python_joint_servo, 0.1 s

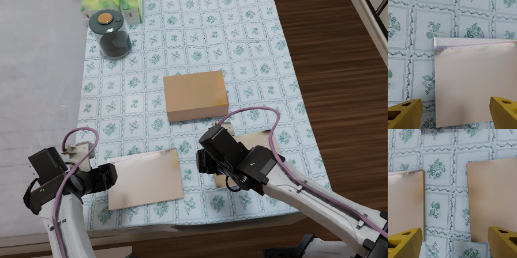R joints 42 82 64 -42 10 39, 280 -12 155, 47 21 -85, 6 -98 -20, 59. L joints 29 72 53 -48 21 18, 272 313 135, 49 -14 -86, 6 -98 20, 59. Camera 15 55 874, 45 -2 -89, -10 -99 -2
right.servo_j([0.742, 1.435, 1.116, -0.728, 0.170, 0.687])
right.gripper.move(0.059)
left.servo_j([0.505, 1.262, 0.922, -0.839, 0.371, 0.317])
left.gripper.move(0.059)

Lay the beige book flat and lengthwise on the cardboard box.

right.servo_j([0.793, 1.509, 1.100, -0.613, 0.204, 0.758])
right.gripper.move(0.058)
left.servo_j([0.532, 1.293, 0.873, -0.756, 0.432, 0.341])
left.gripper.move(0.058)
